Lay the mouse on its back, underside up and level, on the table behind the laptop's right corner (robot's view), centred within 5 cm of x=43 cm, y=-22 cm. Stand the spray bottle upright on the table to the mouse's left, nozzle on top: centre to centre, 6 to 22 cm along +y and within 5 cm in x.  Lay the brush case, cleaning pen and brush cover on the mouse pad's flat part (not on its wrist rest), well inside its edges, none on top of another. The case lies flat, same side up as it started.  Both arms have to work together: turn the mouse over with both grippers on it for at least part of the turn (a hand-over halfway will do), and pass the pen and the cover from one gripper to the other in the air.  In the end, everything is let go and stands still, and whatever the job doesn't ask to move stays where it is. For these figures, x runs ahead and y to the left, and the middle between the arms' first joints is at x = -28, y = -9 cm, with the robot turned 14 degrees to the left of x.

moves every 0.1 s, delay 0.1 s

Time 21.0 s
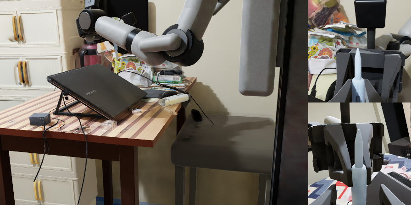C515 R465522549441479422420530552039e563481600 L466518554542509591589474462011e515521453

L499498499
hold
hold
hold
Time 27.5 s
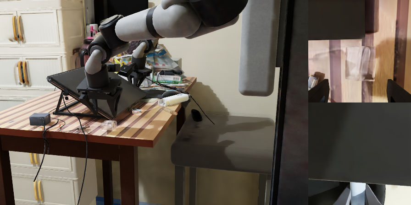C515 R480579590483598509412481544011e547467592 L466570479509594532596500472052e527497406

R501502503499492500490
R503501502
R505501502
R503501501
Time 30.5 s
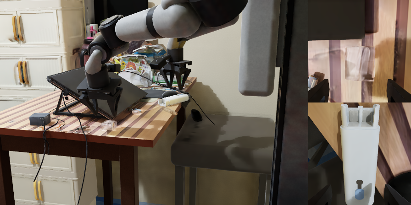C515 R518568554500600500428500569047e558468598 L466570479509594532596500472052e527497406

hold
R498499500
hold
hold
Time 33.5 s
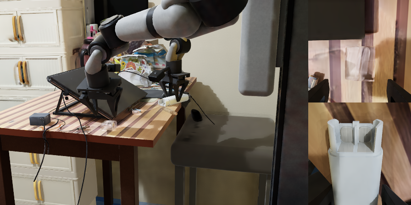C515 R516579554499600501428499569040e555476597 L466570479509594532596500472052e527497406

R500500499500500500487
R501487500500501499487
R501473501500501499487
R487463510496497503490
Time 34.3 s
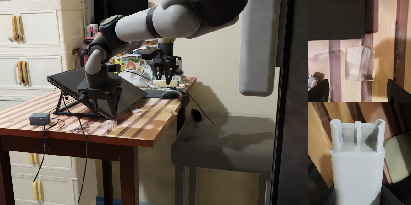C515 R506564559492598485420503560038e562460599 L466570479509594532596500472052e527497406

R462486546488490510490e517495505
R462485541488490510490e510503506
R470491538488491508490
R486507526492493504490
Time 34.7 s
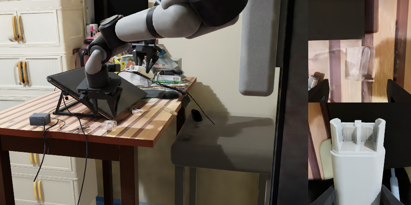C515 R487556576481591464411500546038e567457601 L466570479509594532596500472052e527497406

R491515516495496502490
R496511503497498500490
R498504497
R499500498
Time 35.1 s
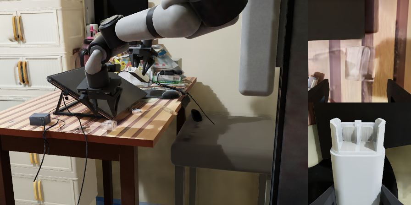C515 R484560583481588458409500542038e566462602 L466570479509594532596500472052e527497406

hold
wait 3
R502507505502499500490
R505515511505498499490
R507520514505499498490
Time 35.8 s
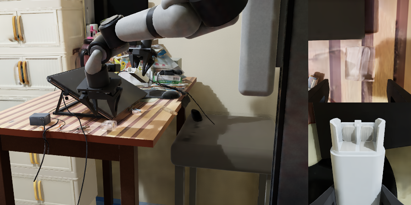C515 R484561584481589459409500541038e565463602 L466570479509594532596500472052e527497406

R507519513505500498490
R506518511505500498490
R505516511505500498490
R507517511509499496490
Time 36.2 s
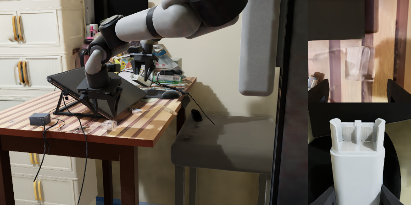C515 R486568589484592465408499539038e564465601 L466570479509594532596500472052e527497406

R508516510514497495490
R505513503515495495490
R498506500516494496490
R498508496516497496490
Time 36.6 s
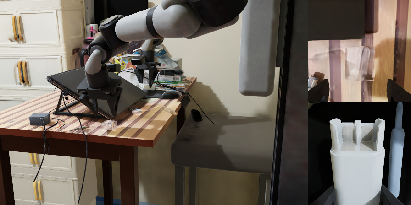C515 R490575593494598484406501535038e561467600 L466570479509594532596500472052e527497406

R502512493515500496490
R502509495509500498490
R499502497
R500501498
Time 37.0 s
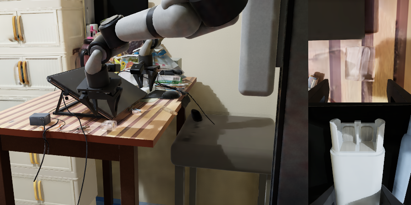C515 R491578592500600500406500535038e556468598 L466570479509594532596500472052e527497406

hold
hold
hold
R500500499500500501514
R500500499499500500510
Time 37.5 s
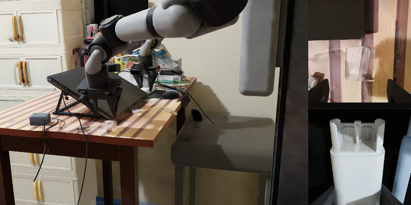C515 R491578591499600501406499534038e556468598 L466570479509594532596500472052e527497406

R500500499499500500507
hold
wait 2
R500489501 L502508503
R500478501 L504515506
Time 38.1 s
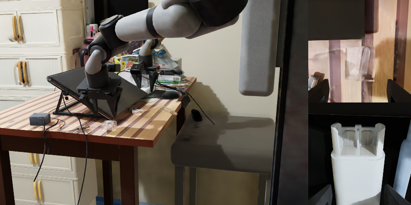C515 R491578591499600500406499533047e556467598 L466571479510594532596500472052e527497407

R500466497 L504517508
R502463497 L503515508
R503468495 L502515506
R502474495 L503515506
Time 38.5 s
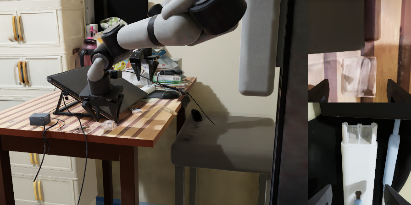C515 R490564588498600500405498532047e559460599 L467577481510594532596499472052e527501409

R503486498 L502509504
R503496500 L502504503
R504500501 L500502501
R504500500 L500502501
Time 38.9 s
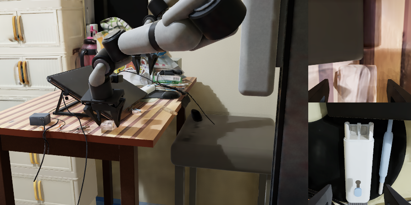C515 R490560587497600500405497532047e561457599 L468579482510594532596499472052e527502410

R504500500 L500502501
R503500500 L501502501
hold
hold
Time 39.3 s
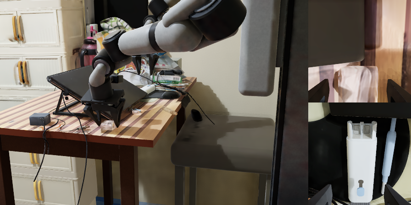C515 R491561587498600500406498533047e561457599 L468579482510594532596500472052e528503410

hold
hold
R500500500500500500523 L500500500500499500465
R501500500500500500523 L500500500500499500465
R500500500500500500513 L501500500500500500479
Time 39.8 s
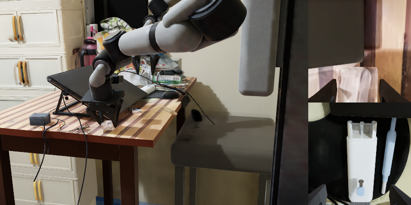C515 R491560587498600500406498533068e561456599 L468579483509594532596500472031e528503410

L500499500500500500487
L500499500500500500487
L500500500500500500487
R498494494494502499500 L500484499
R497488488488503498500 L500469500
R492480485483503498500 L501455509508502502490
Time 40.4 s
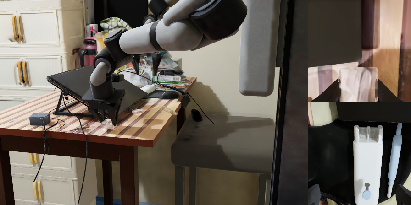C515 R491559585501600494406503535069e561456599 L468577483509594532596500473031e528501409

R493479484481504496500 L501448516514504505490
R493478482479504496500 L506460524521506508490
R494479479477504496500 L513475529526507507490
R495479479477505495500 L515482530528507506490e511498492
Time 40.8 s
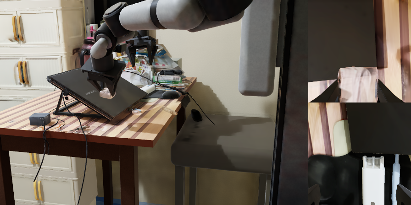C515 R488549576505594465409518536069e562455599 L468557492503584554593517469031e530495404

R495478479477505495500 L512480531528506507490e508504497
R494477478476504495500 L507477530528506508490
R494478478476504495500 L508477530528506508490
R493479478476505495500 L508475533529506508490
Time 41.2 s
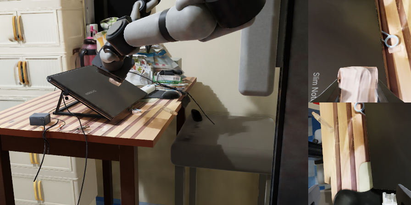C515 R485537567508573432414539533069e561458600 L474547507503551586585543471031e534501405

R493478475476504495500 L506473533529506509490
R493477475476504496500 L505474533529505509490
R492477477476504496500 L507474534529506509490
R493481477478504496500 L507473534530506509490
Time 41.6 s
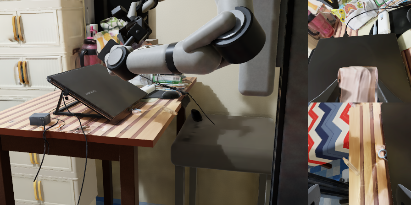C515 R483528558507548413419553523069e560461601 L477538518506518598577561484031e537515414

R494484476480504496500 L506471533530506509490
R497489474485502497500 L504470532528506510490
R498493474489501498500 L504471532527506510490
R498498472494501499500e499513500 L503475527522505508490
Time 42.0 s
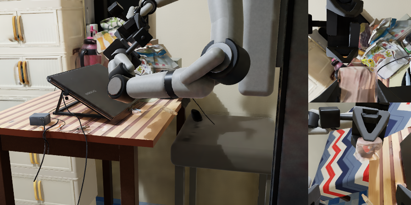C515 R481521548505524403422562511069e559466601 L480528531515478596569572506031e536528433

R498504473e499513500 L504480522517505507490
R500507474 L501488511508503505490
R500508476 L499495505
R500505485 L500498501
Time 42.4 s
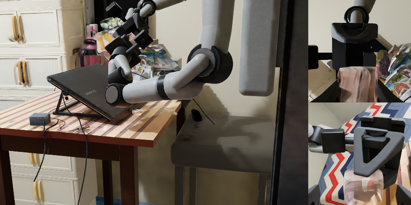C515 R481521538504521402422562510069e558469600 L481522538521460589565574518031e531531447

R500505494
R499504499
R499503500
R499503500
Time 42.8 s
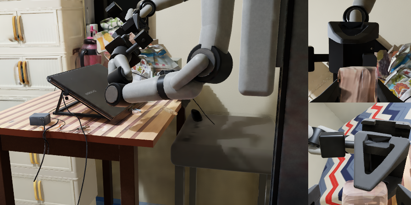C515 R481521535505520402422562509069e557470600 L481522538522461589564574517031e531531447

R499504500
R500503500
hold
hold
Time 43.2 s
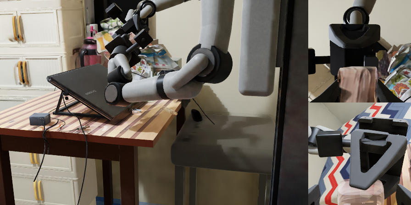C515 R481522535504521402423562510069e557470600 L481522538522461589564575517031e531531447

hold
R500501500499500500460
R500502500498500500460
R500501500498500500469
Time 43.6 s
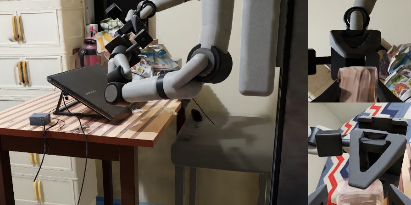C515 R481523535504520402423563510046e557470600 L481522538522461589564575517031e531531447

R500500500499500500487
R500499499499499500487
R500499499499499500487
hold
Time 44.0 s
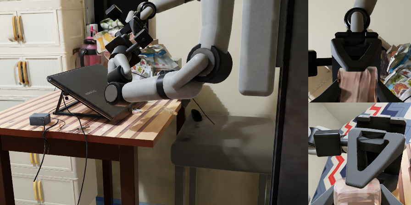C515 R481523535504520402423563510037e557471600 L481522538522461589564575516031e531531447

hold
L500500500500500500518
L500500500500500500518
L500500500500500500513
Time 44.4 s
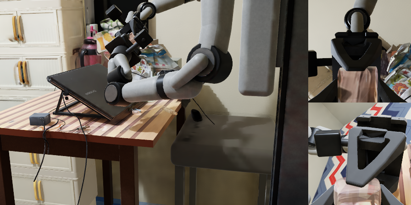C515 R481523535504519402423563509037e557471600 L481522538522461590564575516040e531531446

hold
hold
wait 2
R501503514503500502490 L496506486
R503506527506499505490 L493512473
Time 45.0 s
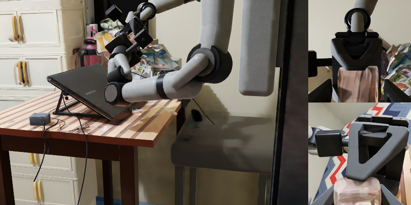C515 R481523535505519402423563508037e558471600 L481522537523461589564575517047e531531446

R507521533513497512490 L489523476493497491500
R512533532519495517490 L489530487486495484500
R515537527520493519490 L493528499483493479500
R515537525520491519490 L494527508482492477500
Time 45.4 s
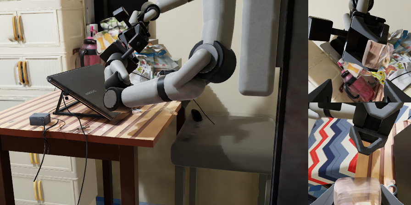C515 R484531546506538408411544513037e561469601 L476530531513470595573567511047e532528438

R512532524519489519490 L497525513482493477500
R510527523518488519490 L498527514481493477500
R508522521517486519490 L497526512481493477500
R509521520516484518490 L496524512482493478500
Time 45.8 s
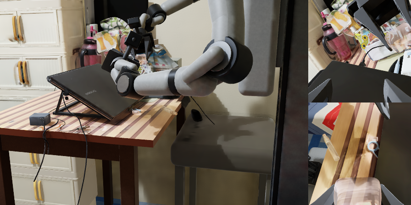C515 R489545557507566425401511501037e565468603 L474542537495500600592538505047e537526428

R508519518515482517490 L499523510482492478500
R507518518515482516490 L501520508481491480500
R506516517514481516490 L509520503480490482500
R506514517514480515490e505504502 L515522500479489482500
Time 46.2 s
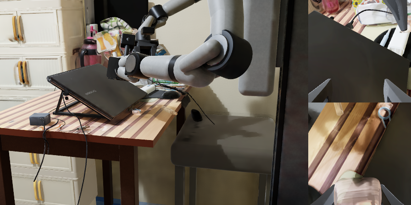C515 R493552563508580441403492476037e566468603 L474551541487527595599513510047e536523425

R506514517514479514490e504505502 L525523493478488484500
R506513515514478513490 L532523489478488486500
R508513515514477511490 L543523482478488489500
R507512515514477510490 L548523477477487492500
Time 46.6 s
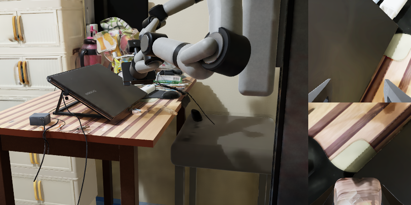C515 R496558571507592463419484444037e566469603 L485561536480560577596498526047e536523425

R505511516514477509490 L553521478479488492500
R505510516514476509490 L550521479481488492500e531521517
R505510515513477508490 L541516485485491494500e532520519
R506510514513478507490 L534512489488493495500
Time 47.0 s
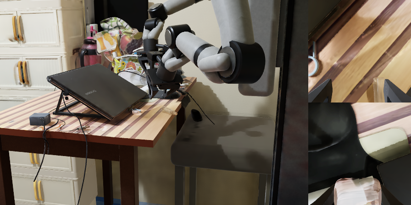C515 R499563579504599489449492414037e567470603 L507571526477584549590499544047e546529430

R504515511509485505490 L516505495494495498500
R503518505505490503490 L506501500
R502513501502495501490
R500504497 Le506502502
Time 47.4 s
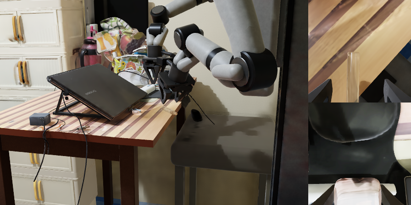C515 R501569583500600500463500407037e568471604 L512573525478587543588499547047e552533433

R498499498 Le506502502
R498499499 L503500501
R498499499 L502500500
R498499499
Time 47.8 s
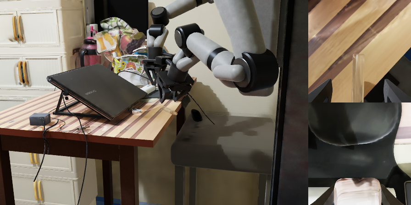C515 R501569583500600500464500407037e567472603 L510572524475587543588501548047e553533434

R498499499
hold
hold
hold
